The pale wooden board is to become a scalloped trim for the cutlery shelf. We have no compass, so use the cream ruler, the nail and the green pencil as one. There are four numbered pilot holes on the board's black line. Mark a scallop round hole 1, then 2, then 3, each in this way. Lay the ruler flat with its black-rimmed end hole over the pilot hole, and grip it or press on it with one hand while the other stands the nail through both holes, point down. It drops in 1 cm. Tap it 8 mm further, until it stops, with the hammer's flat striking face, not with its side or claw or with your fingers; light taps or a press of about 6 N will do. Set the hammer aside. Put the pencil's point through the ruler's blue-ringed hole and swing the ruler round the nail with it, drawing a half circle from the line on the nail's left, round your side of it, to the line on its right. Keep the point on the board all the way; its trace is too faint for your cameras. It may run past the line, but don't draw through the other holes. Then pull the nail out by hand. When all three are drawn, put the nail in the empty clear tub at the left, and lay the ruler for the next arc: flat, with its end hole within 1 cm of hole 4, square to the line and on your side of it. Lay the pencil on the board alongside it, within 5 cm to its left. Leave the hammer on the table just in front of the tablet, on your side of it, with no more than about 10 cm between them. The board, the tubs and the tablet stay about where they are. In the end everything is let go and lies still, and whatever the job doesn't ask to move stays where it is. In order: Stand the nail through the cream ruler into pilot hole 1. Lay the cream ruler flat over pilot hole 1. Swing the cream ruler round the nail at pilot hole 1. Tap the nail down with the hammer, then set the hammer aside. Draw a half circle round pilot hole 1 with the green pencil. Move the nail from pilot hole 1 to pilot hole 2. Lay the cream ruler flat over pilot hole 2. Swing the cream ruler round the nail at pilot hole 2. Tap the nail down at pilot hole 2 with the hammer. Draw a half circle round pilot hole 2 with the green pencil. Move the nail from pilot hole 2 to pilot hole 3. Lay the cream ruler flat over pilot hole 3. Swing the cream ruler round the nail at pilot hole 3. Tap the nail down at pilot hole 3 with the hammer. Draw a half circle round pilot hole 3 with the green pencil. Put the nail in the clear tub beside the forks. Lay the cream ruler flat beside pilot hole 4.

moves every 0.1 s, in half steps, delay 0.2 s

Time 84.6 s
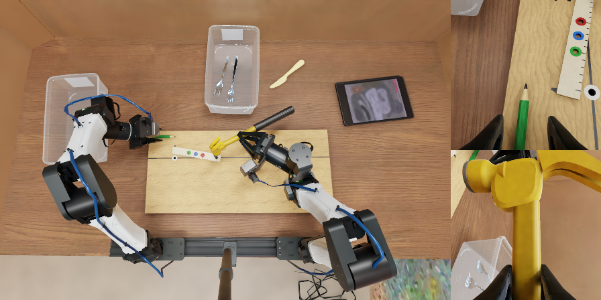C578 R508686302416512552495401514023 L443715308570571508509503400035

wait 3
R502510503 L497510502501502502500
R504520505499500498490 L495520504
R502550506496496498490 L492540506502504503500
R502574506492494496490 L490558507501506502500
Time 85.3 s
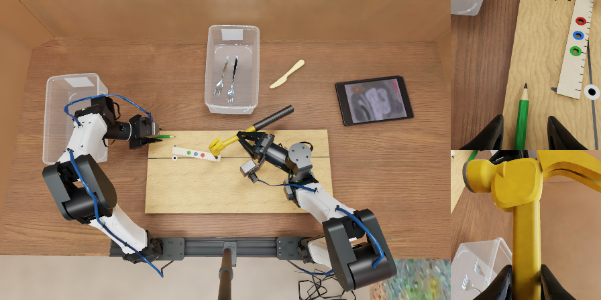C578 R507686302415511552495401512023 L443715308569572508509503400035

R502580503489494496490 L496572498494508499500
R506576501489496496490 L500578490488506497500
R510558500494498495490 L502566489488504497500
R510554497492500493490 L502554489489502496500
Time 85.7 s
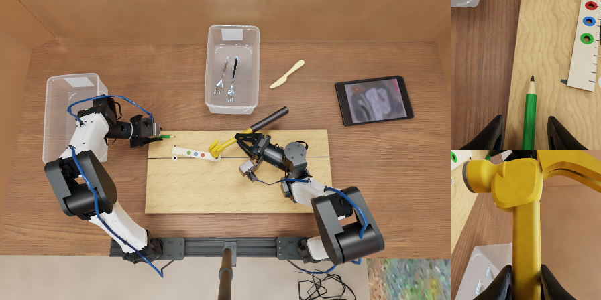C578 R506695302414513549493401514023 L442720310568572508506505400035

R514548495491502492490 L502542489492502496465
R515548494490504493490 L503536490492502496465
R517554492488504491490 L501530492493502498490
R517564490486506488490 L500524493494502499491
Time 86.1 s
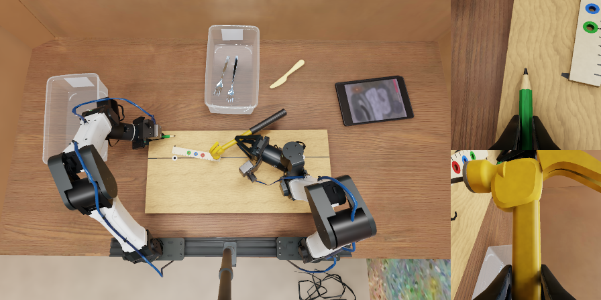C578 R506701302413515548491402516023 L442724309569572506506503400009

R519574488483506488490 L499518496497502500491
R522584486482506486490 L499512498500502500491
R521584484482506486490 L499496498
R522578483484506485490 L499482498
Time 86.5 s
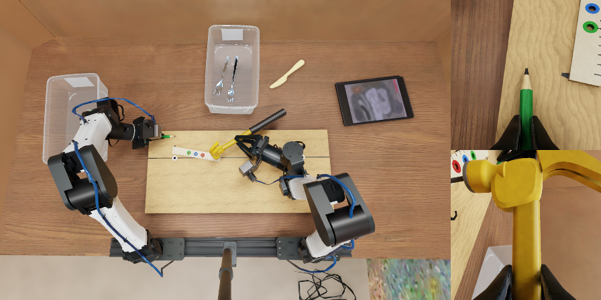C578 R506702303413515547491402516023 L442724309569572506506503400009

R519560486486506488490 L497464500
R518544487488504491490 L496448505
R513510490494502495490 L496448515510502503491
R509476496498502501490 L497460520511502504491
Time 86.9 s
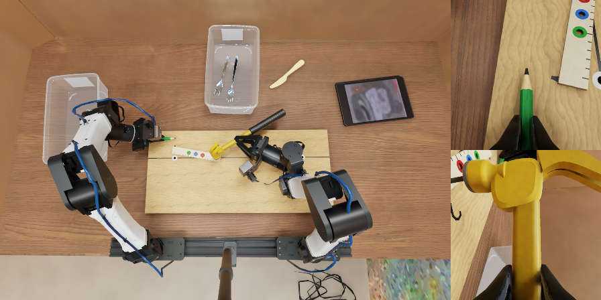C578 R506703303413515547491402516023 L443723307570571503505499400009

R520440497501506502490 L506464511500508517491
R530404500505508504490 L511460502488514531491
R572388503502524509490 L529442496481526562491
R609394506493538510490 L540428490477536587491
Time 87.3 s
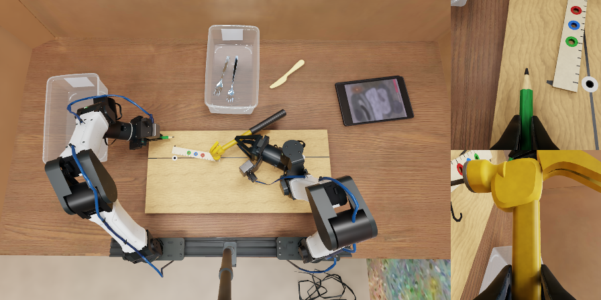C578 R507700302413518547490402519023 L442717307567574501504498400009

R641432505466558521490 L547430483486542608491
R653470501443570530490 L542440479497544620491
R657502500426582545490 L535452474513544625491
R660518503419590555490 L532456479531544624491
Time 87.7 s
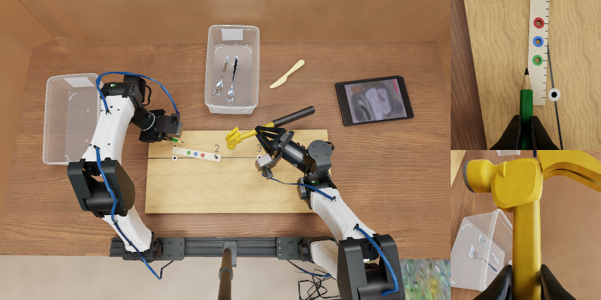C578 R524681305424516563500403524023 L454706302530592477482482403009

R661524505423596565490 L532458483555546617491
R662526506430600570490 L534460485570548607491
R662522509439606573490 L532478486579548593491
R664514512446610575490 L531492494588546581491
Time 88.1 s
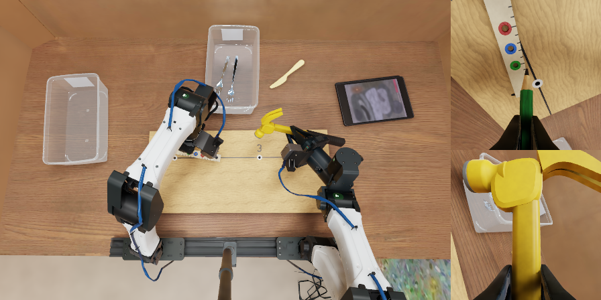C578 R551684304456534583545428553023 L468701294463593496460480411009

R668506514456614575490 L515512504575534561491
R672506514463616575490 L504522509562524546491
R674522510468620574490 L495520516543512528491
R674538505471622574490 L488524517527504520491
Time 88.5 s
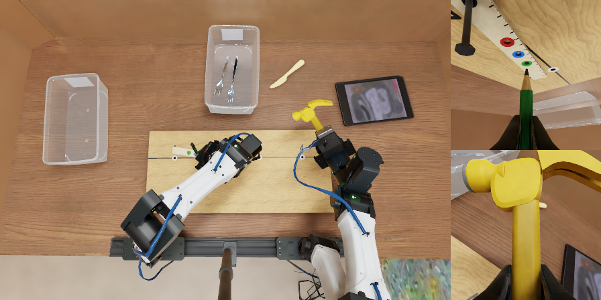C578 R576687305490550586588464531023 L475706290441571538442496418009

R674546500477626572490 L491518512515502514491
R678548497481630569490 L495518506508502514491
R680554493488634564490 L495516504504502512491
R680560490493638558490 L498516504503502510491
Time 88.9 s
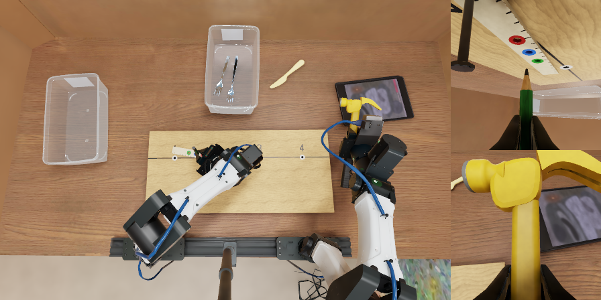C578 R601694307519566573597498477023 L474707292439565545442502419009

R679572486498642551490 L498514501503502510491
R678580482501644544490 L498514501503502510491
R662588476502630533490 L498514501503502510491
R650590473504614522490 L498514501501502512491
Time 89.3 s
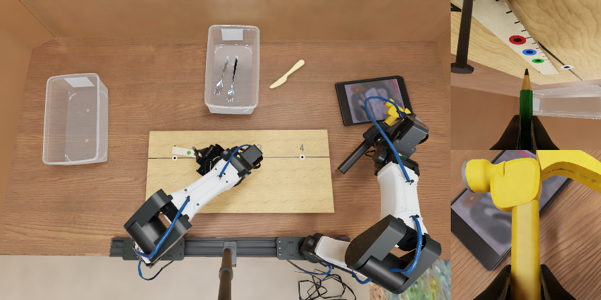C578 R627705310539578549562517423023 L474707292438564546442503419009

R607570470502584513490 L498510501502502509491
R574550469500558507490 L500504503
R541524472498536501490
R528508477499524498490
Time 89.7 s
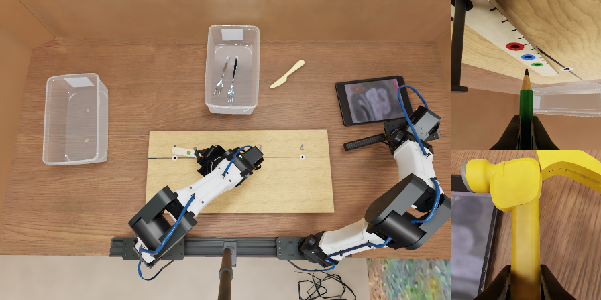C578 R645718310547583530522522405023 L473709292436561547441500419009

R519506476496520498490
R516508475496518498490
R516508475496516498490
R515510474494514499490
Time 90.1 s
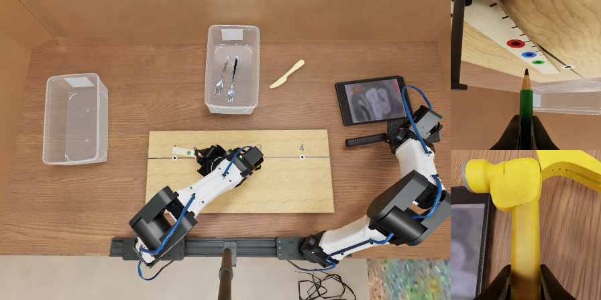C578 R647718310549582530518523405023 L473709292436561547441501419009

R512510476494512499490
R508510481494510499490
R504506489
R499504496
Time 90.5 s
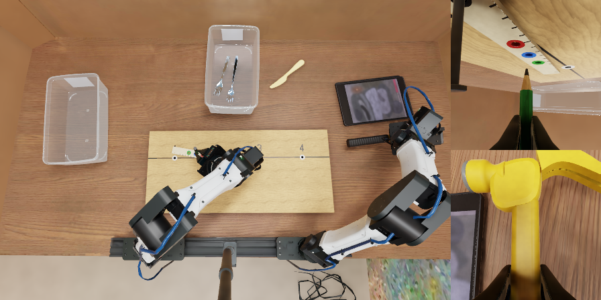C578 R649718308551582525513522403023 L473709292436561547441501419009

hold
hold
hold
R497518500500498503490 L494508502496496495491
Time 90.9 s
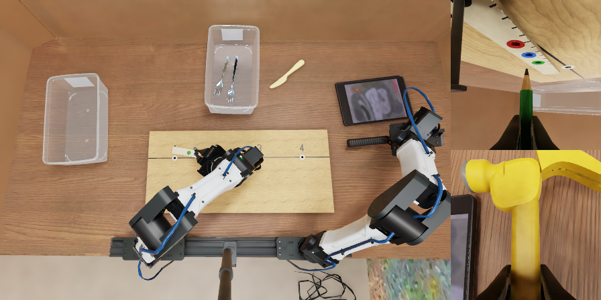C578 R649719307552582524511521403023 L473709292436561547441501419009

R497534500496500505490 L489514506494492492491
R494552502495498506490 L485518506490490490491
R494560505495498506490 L482520506487490490491
R495548506 L485518504488492491491
R494536505498500504490 L488514501490494493491
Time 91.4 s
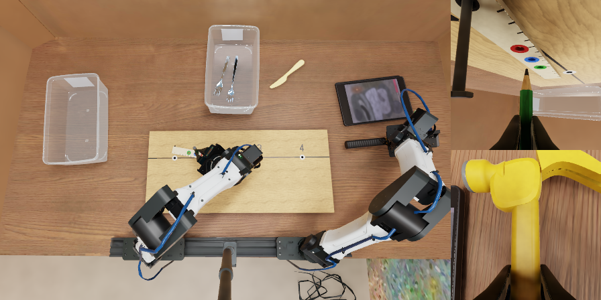C578 R648726306549584521511518402023 L473711293437564544444502417009

R494522502 L488514501490494493491
R494522502 L486514505490494493491
R494520502500498503528 L486514505490494493491
R494518502498498501528 L490512503490494493491
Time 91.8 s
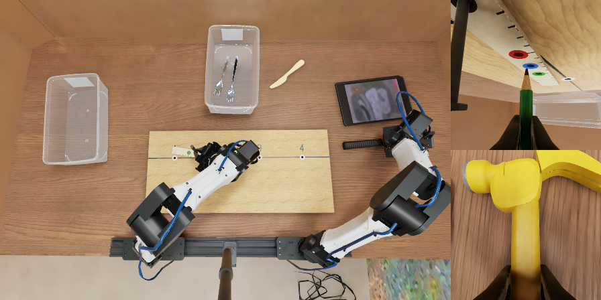C578 R649729306549585520510518402023 L472712294438567541446502416009

R492520499497498502521 L493508500492496496491
R486528491495498506500 L496506501495498496491
R484508489493498508500 L497504502
R484484489493498508500 L496502501
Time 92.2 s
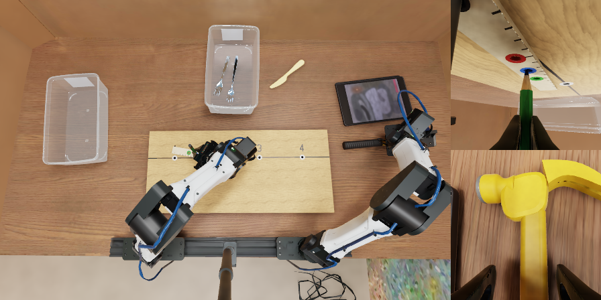C578 R650727308551583522510520402049 L471713294438569538448501415009

R487450492496498505500 L494502499
R492418499 L496502501
R496422505506498498500
R497442510508498497500
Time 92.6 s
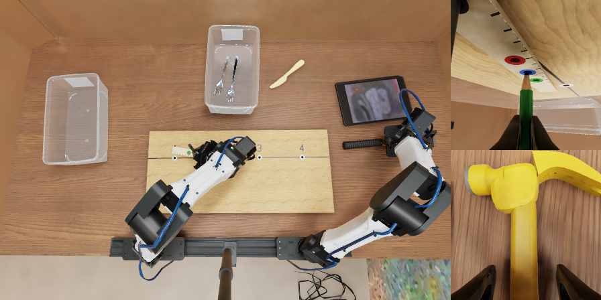C578 R648725305547587517509514401049 L470714294439570537448500415009

R492476503
R488498494
R488498494
R489498496
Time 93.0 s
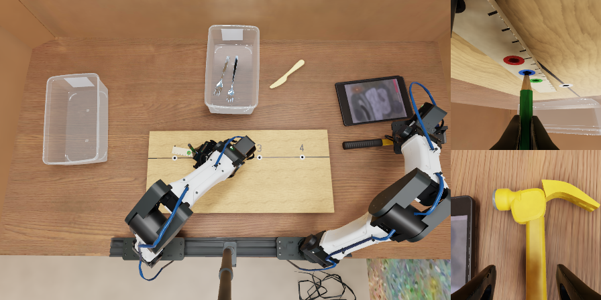C578 R649718307549585520510517402049 L470714294439570537448500415009

R489498496
R490496497
R492498496
R492504496
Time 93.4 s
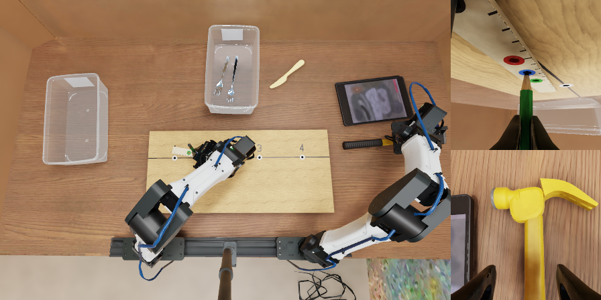C578 R649717307549585520510517402049 L470714294439570537448500415009

R492510496
R492512496
R493510498
R496508498
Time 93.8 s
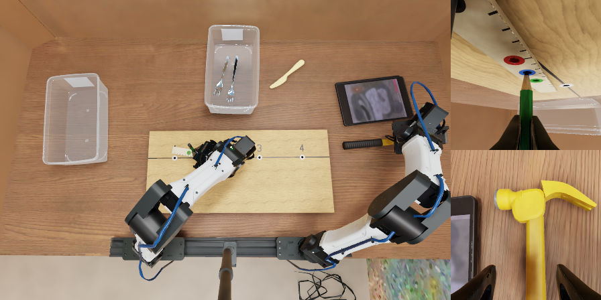C578 R649716307549585520510518402049 L470714294439570537448500415009

R497506500
hold
hold
L504508492498498497491
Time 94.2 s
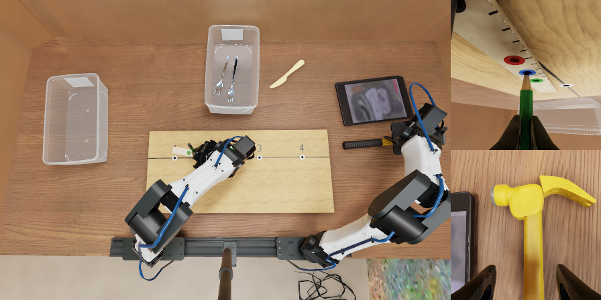C578 R648717306548585520510517402049 L470714294439570537448500415009

L509514488494498495491
L507520472490494493491
L505522456487488492491
L507522445487484492491
L508522434486480491491
L516522431487480490491
L521522432489480488491
L527520432489482488491
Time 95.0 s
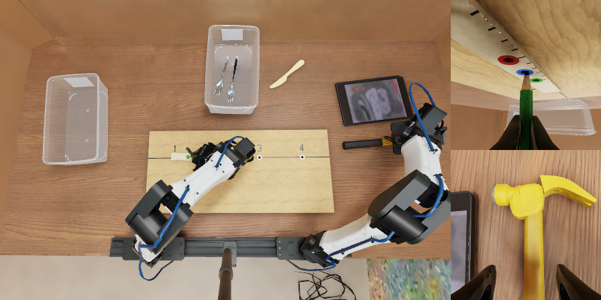C578 R648717307548585520510517402049 L470714289437571532455499411009

L531520434489486488491
L535520436490490487491
L539518438490492487491
L543518438489496488491
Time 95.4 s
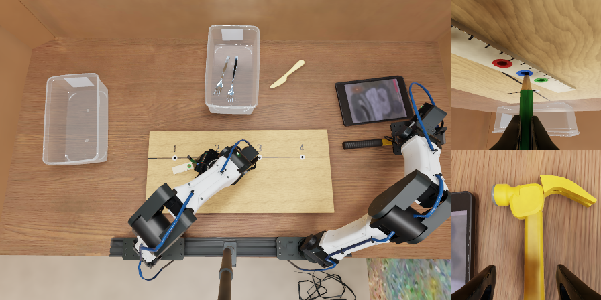C578 R648717307548585520510517402049 L472714284436572528459500409009

L546518438489500488491
L551518445492504489491
L553516448492508489491
L555516454493514490491
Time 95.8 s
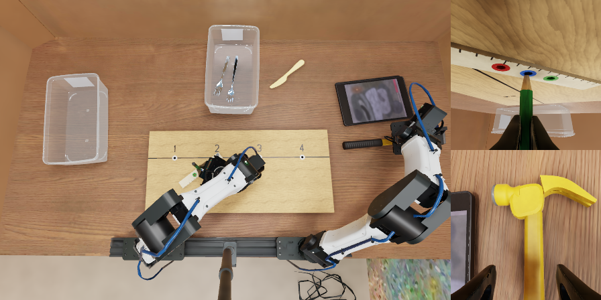C578 R648717307548585520510517402049 L476714278438573529457500409009

L556514458494518492491
L558514464494522492491
L560514470495526494491
L560512477495530494491
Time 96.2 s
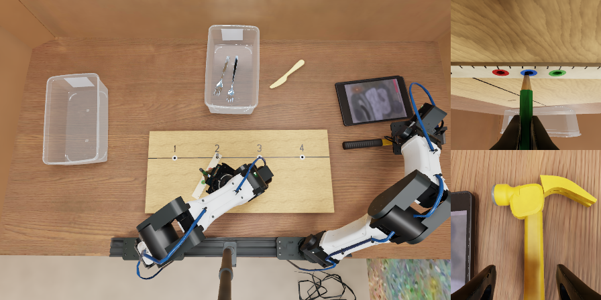C578 R648717307548585520510517402049 L482714274441573535449500414009

L563512481496534495491
L563512488496536495491
L564512492498536494491
L563512498498536494491
